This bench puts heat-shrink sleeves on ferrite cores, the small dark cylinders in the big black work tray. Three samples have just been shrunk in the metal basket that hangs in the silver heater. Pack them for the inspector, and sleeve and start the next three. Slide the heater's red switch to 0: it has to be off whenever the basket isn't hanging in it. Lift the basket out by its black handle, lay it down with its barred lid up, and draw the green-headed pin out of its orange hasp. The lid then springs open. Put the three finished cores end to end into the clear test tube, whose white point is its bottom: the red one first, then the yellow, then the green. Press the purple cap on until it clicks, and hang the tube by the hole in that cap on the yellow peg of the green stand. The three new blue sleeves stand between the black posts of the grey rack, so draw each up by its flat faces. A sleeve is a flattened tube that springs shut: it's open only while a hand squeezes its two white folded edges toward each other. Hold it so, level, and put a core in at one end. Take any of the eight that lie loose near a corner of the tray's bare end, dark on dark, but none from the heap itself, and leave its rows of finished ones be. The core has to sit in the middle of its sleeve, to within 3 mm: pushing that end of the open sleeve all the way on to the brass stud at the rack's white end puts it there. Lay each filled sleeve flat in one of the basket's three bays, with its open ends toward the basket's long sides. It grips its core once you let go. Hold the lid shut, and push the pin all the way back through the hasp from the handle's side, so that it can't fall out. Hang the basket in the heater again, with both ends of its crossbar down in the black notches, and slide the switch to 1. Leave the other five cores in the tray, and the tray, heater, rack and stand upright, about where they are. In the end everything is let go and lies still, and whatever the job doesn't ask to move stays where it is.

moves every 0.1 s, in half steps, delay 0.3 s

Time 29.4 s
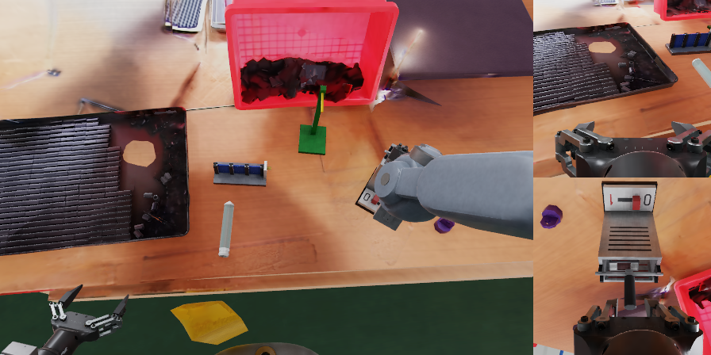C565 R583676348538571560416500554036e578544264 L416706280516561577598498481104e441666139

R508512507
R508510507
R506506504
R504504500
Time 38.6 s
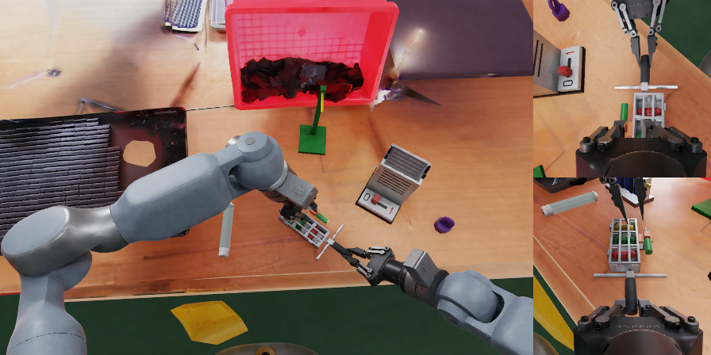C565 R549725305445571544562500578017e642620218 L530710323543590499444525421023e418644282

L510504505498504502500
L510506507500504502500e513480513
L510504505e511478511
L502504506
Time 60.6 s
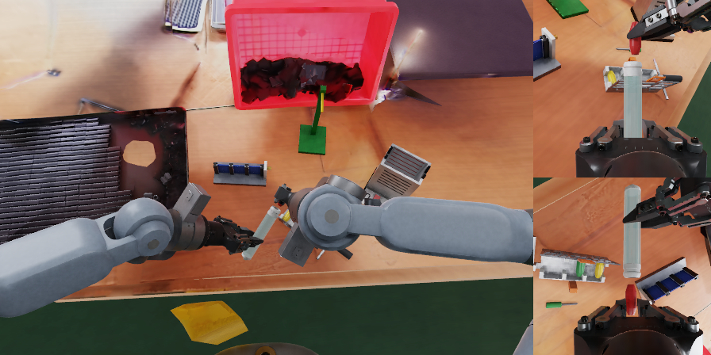C565 R511693329484587547413465535015e612613280 L498708308563576515560464429025e376625251

hold
R494506496498500502490
R488512493
R487514487
R489512485
R491510485
R493506489
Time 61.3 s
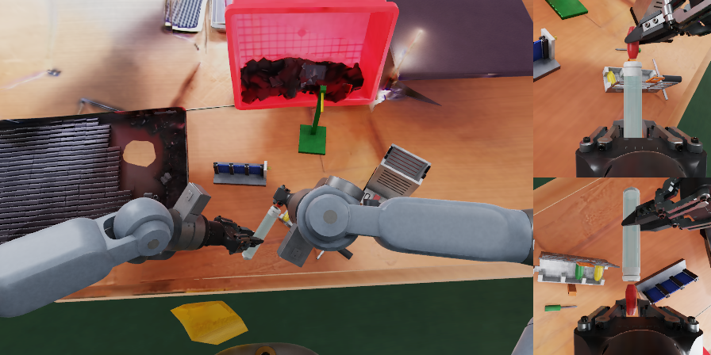C565 R510694328483587547414464535015e612613281 L498707308564576515560464429025e376625251

R493504489
R493506489
R491508487e496518504
R491510487e496518502
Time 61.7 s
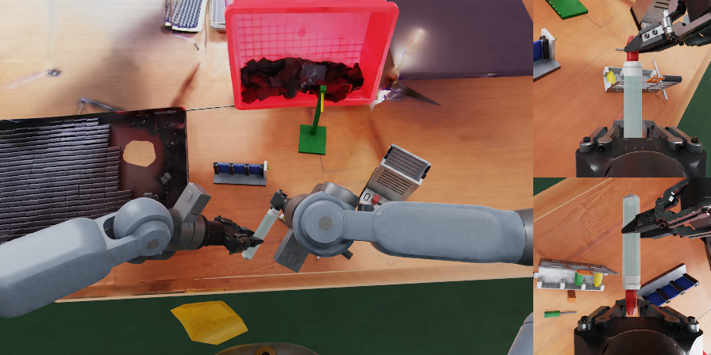C565 R509695326483587547414464535015e611614281 L498707308564576515560464429025e376625251

R493506489
R496502494
hold
hold
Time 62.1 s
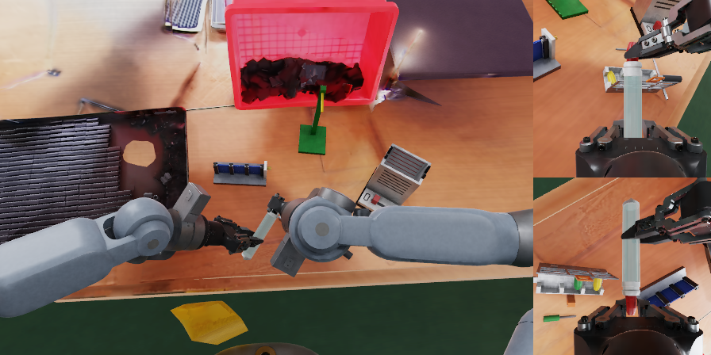C565 R508696325483587547414464535015e610616282 L498707308564576515560464429025e376625251

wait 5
R500500500500502502514
R500500500500502502508
R500502500498500500507
hold
hold
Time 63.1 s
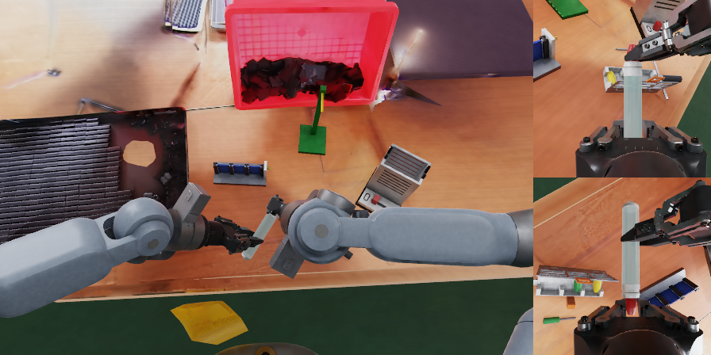C565 R507696324483587547414464536023e610616282 L498707308564576515560464429025e376625251

hold
R515480515
R528462528
R532484530486506501500
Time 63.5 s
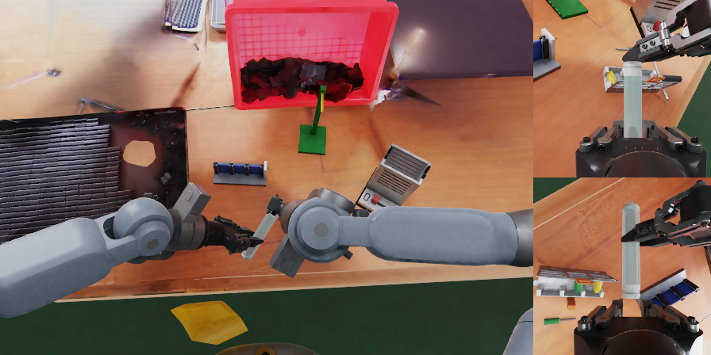C565 R507697324483587546414464536023e610616282 L498707308564576515560464429025e376625251

R525520518470508500500
R521542518464510499500
R515550517464512499500
R517554515464512499500
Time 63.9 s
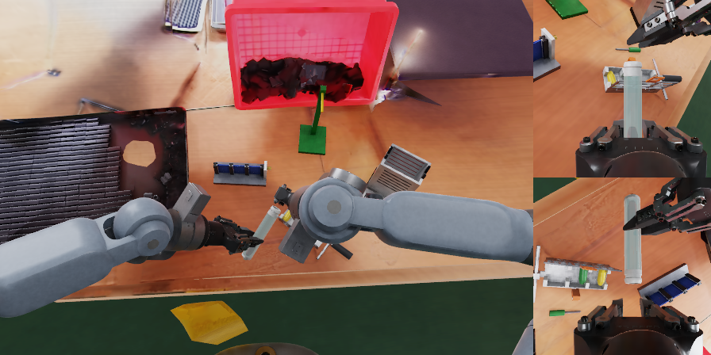C565 R512695327484592536414469541023e612615280 L498707308564576515560464429025e376625251

R517554515464510499500
R515550515466510497500
R513542513472510498500
R509534511478508498500e472496520
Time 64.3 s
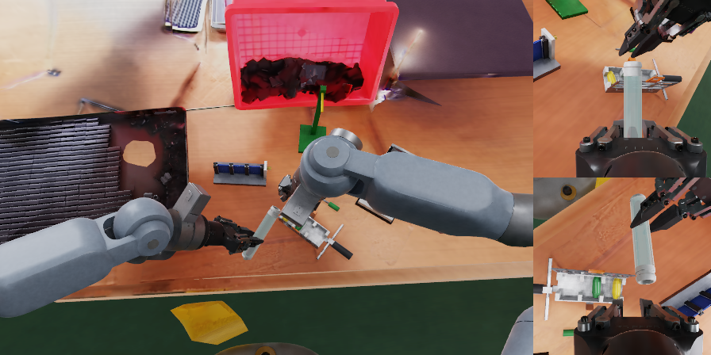C565 R514704328485598514417480552023e608618283 L498707308564576515560464429025e376625251

R507520509486504499500e483484513
R507514511490502499500
R507514509490504499500
R508518505488504499500
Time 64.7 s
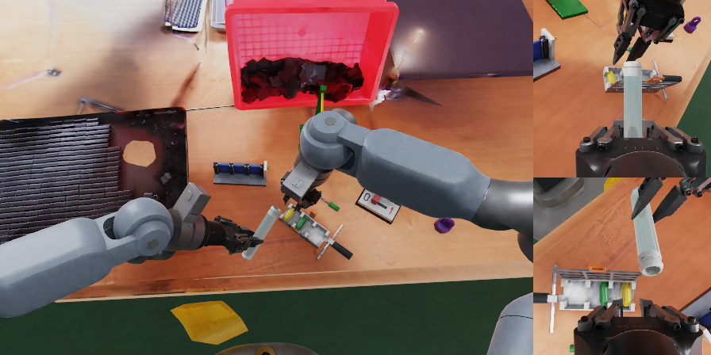C565 R516712329486599496420491559023e603620287 L498707308564576515560464429025e376625251

R504516502490502499500e483488511
R504514504492504499500e483482511
R506512506492502499500
R506512506492502499500
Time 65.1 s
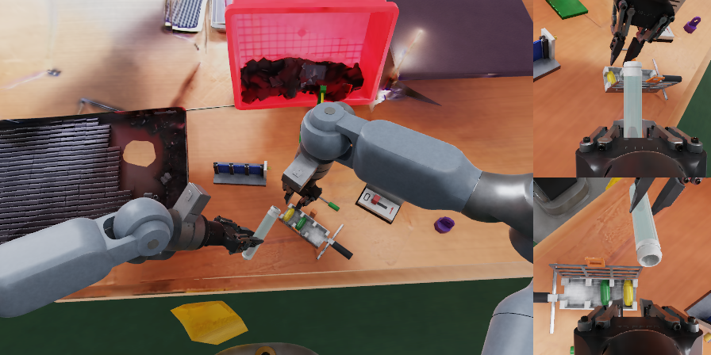C565 R517715330486598488421496561023e600620289 L498707308564576515560464429025e376625251

R506512502494502500500
R502506500e492488505
Re494486506
hold
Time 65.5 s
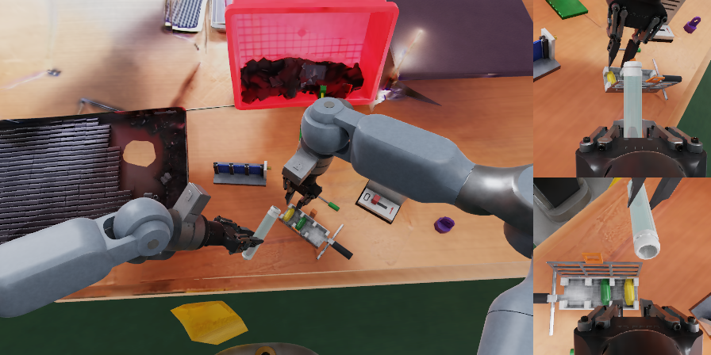C565 R518717331486598484422499562023e597618290 L498707308564576515560464429025e376625251

hold
hold
hold
R498514496500494500500
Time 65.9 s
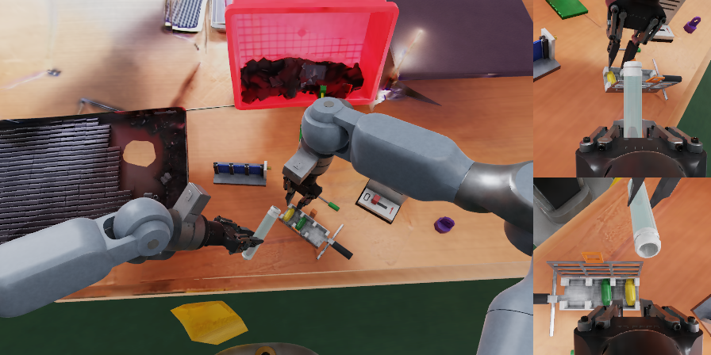C565 R518717331486598483422500562023e596617291 L498707308564576515560464429025e376625251

R494524494500490500500
R495530492498490498500
R498520496498492500500
R500516498e490488505
R502516500e492486505
R500512498
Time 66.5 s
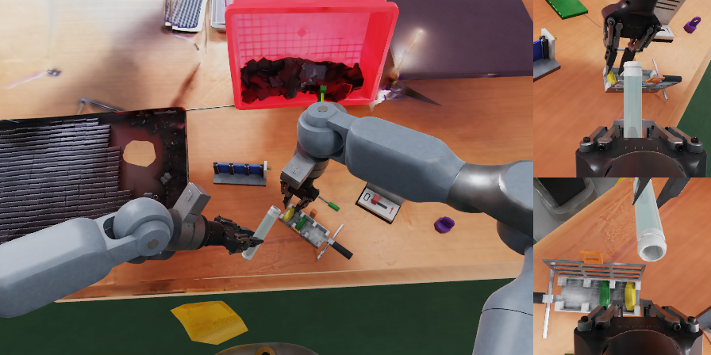C565 R517721329487597482418500557023e595618292 L498707308564576515560464429025e376625251

R498512498
R498514498
R500514496
R502508498
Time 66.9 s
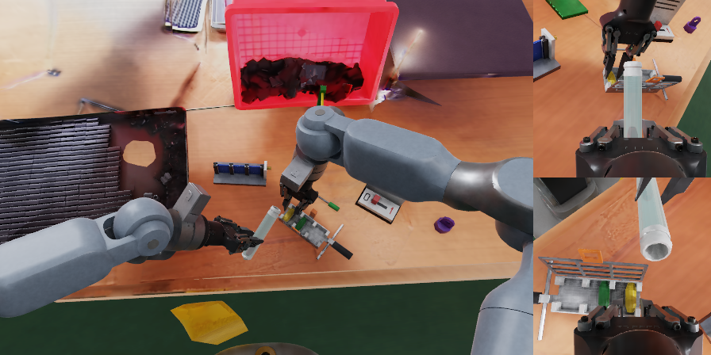C565 R516724329487597481417500556023e593617292 L498707308564576515560464429025e376625251

R502504500
hold
hold
R502502500502500498477
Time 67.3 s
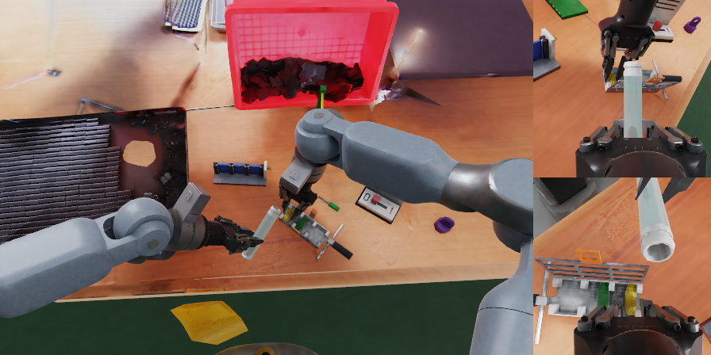C565 R516725329487597481417500556023e593618293 L498707308564576515560464429025e376625251

R502502500502500498477
R500500498500500500486
R500500500500500500486
R500500500500500500486
hold
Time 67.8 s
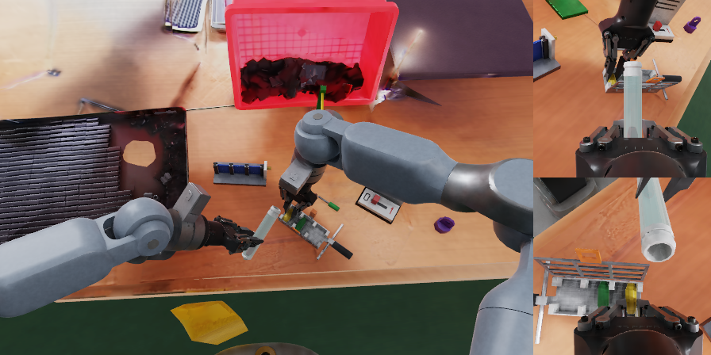C565 R516726329488598482418500557015e593618292 L498707308564576515560464429025e376625251

hold
R504470504502500500490
R505438510506500500490
R499422514522498502490
R491428507536494503490
R488436495538490503490
R487438491538490503490
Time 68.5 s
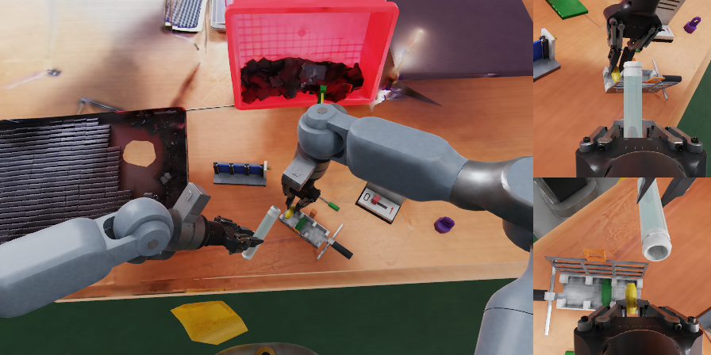C565 R518719330488598486418498557015e596614291 L498707308564576515560464429025e376625251

R488438493538492503490
R489440491538490503490
R486440493538490501490
R487442491538492501490e528494476
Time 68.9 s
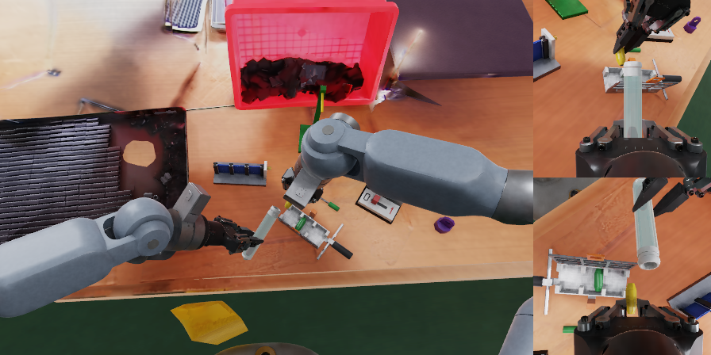C565 R516706332487598513416482551015e605606286 L498707308564576515560464429025e376625251

R485462485526494502490e519504485
R486486477512496503490
R487496485508496501490
R491496489508498501490
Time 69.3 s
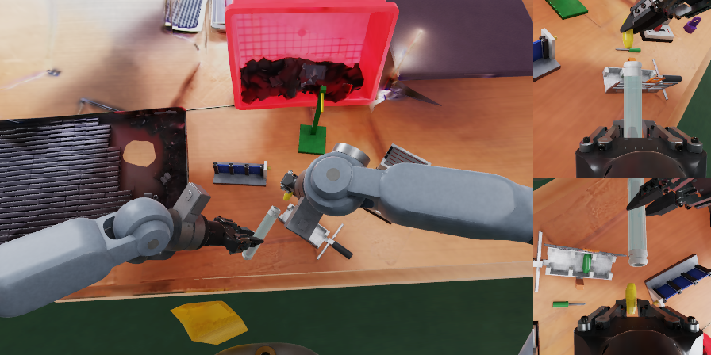C565 R515695333485591538414469540015e610603281 L498707308564576515560464429025e376625251

R489496489508498501490
R489496487508498501490
R491496489506498500490
R494498494
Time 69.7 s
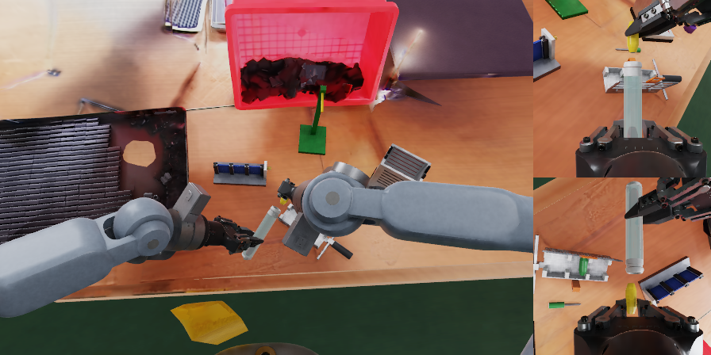C565 R513693330483588544414465537015e611603280 L498707308564576515560464429025e376625251

R496498498
hold
hold
hold
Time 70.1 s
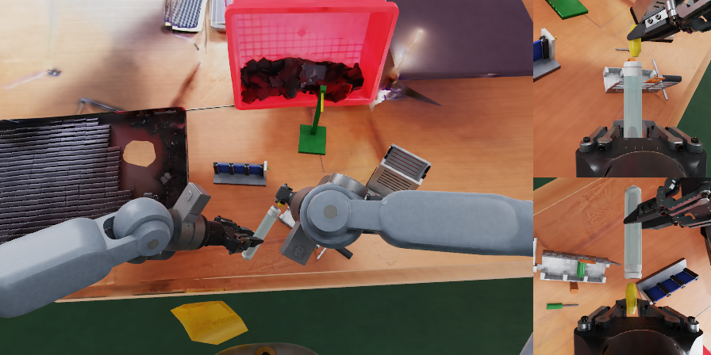C565 R512693328483587546413465535015e611603281 L498707308564576515560464429025e376625251

hold
R494504498498500502490
R490510495
R491514491
R491512489
R493510489
R495506492
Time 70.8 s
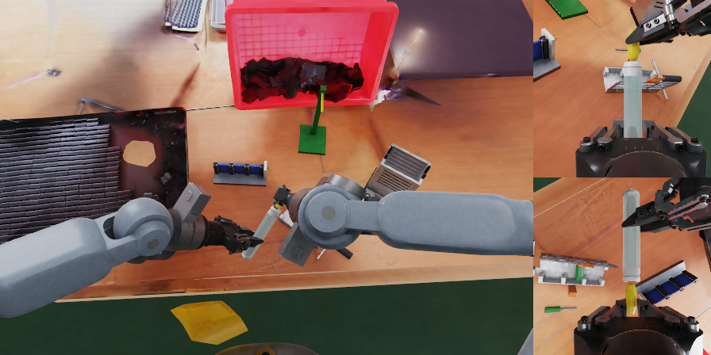C565 R510694328482587546414464535015e610604281 L498707308564576515560464429025e376625251

R496506494e500518500
R495506492e500520502
R493508487
R495506490
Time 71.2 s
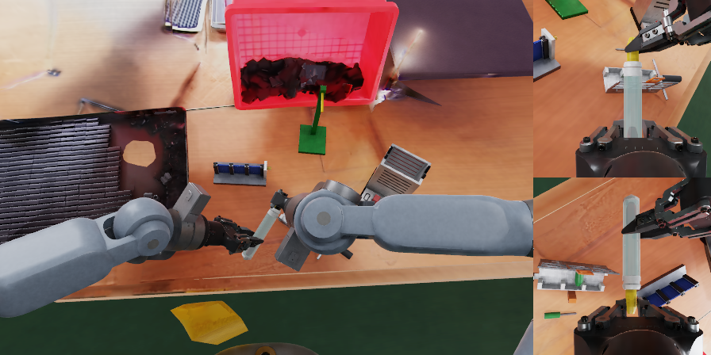C565 R509695326482587546414464535015e609605282 L498707308564576515560464429025e376625251

R496504494
hold
hold
hold
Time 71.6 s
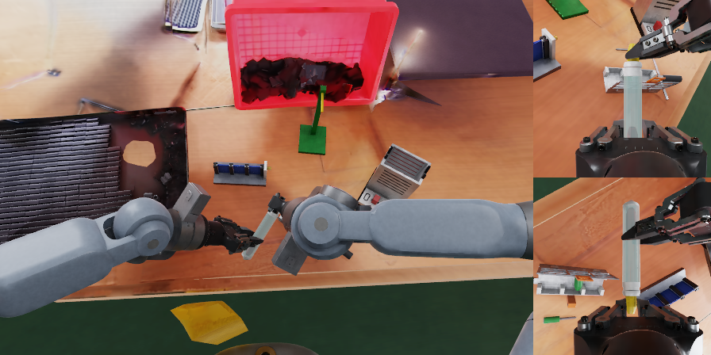C565 R508696325482587545414464535015e609607283 L498707308564576515560464429025e376625251

R500502500498502500514
R500502500500502500509
R500500500500500502507
hold
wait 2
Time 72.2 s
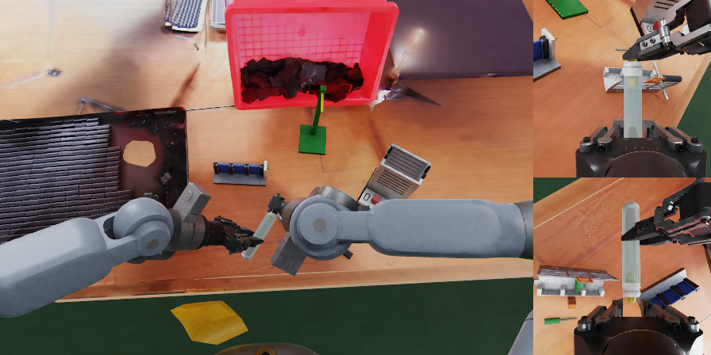C565 R508696324482587545414464536023e608607283 L498707308564576515560464429025e376625251

R513482513
R528464528
R538482527486506499500
R537516511470510498500
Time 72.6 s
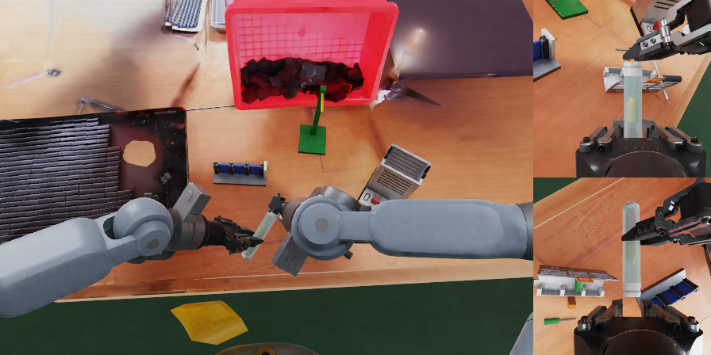C565 R508696324482588544414464535023e610607282 L498707308564576515560464429025e376625251

R533540509466512499500
R533548509466512499500e498532502
R532554502464510499500e493536508
R528554502464510499500
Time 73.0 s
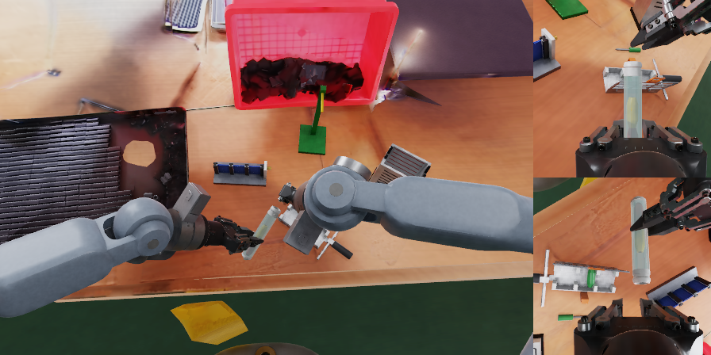C565 R515697326484594529415472545023e612607280 L498707308564576515560464429025e376625251

R528550504466510497500
R524542506472510498500
R522534506478508500500
R514520505488504501500
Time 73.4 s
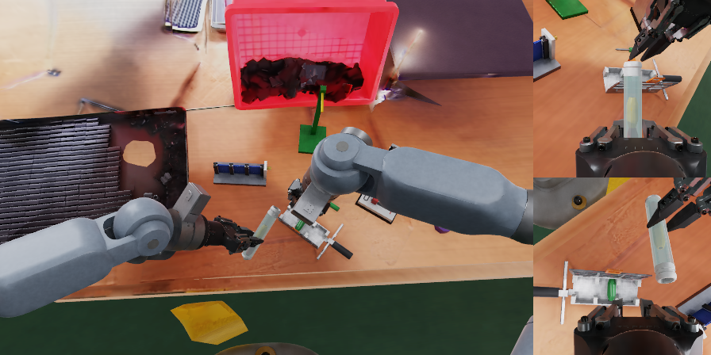C565 R520708325486599505418486555023e610612282 L498707308564576515560464429025e376625251

R512516505490504499500
R508516499488504499500
R510518501490504499500e489492509
R510514501492502499500e489488507
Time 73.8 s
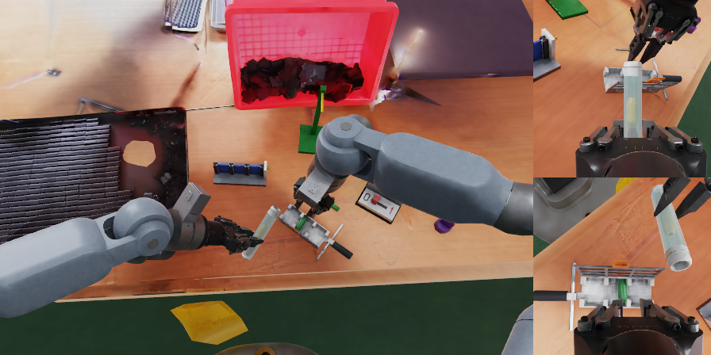C565 R523713325486599493420493559023e608615284 L498707308564576515560464429025e376625251

R510510505494502500500
R508510505492502499500
R508512501492502499500
R508512501492502499500
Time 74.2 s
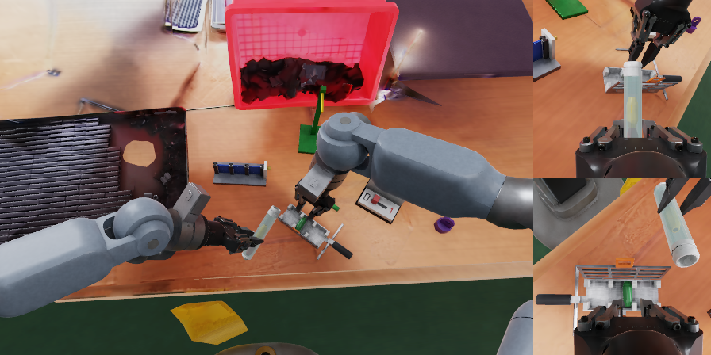C565 R524715324486598488421497561023e606615285 L498707308564576515560464429025e376625251

R508508503e494490506
R504504502e496486504
R502498504
hold
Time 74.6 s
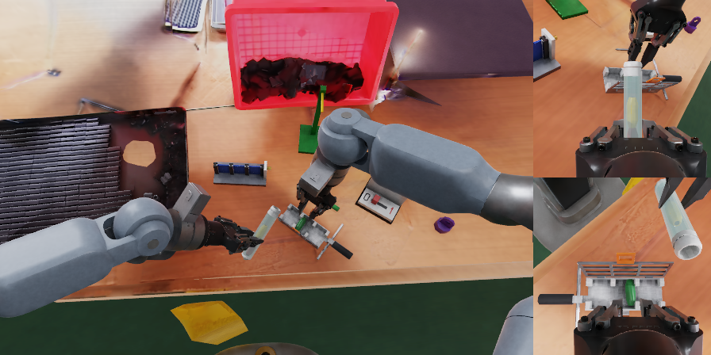C565 R525718324486597482422501562023e604615286 L498707308564576515560464429025e376625251

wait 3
R498514498502496500500
R494524496502492500500
R495528490500490500500
R494522494498492500500
